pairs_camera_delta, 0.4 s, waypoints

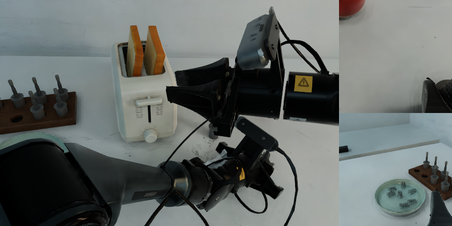R 15 -36 378, -93 -11 35, 34 -63 70, 29. L 197 105 594, 67 -1 74, 63 53 -56, 26. Camera 507, 2 -73 -68

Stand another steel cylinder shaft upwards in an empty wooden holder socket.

R: position x=+0 y=+0 z=+0 grip=+1 | L: position x=-31 y=-8 z=-26 rotation rx=-0.4 ry=-1.1 rz=-0.2 grip=-26
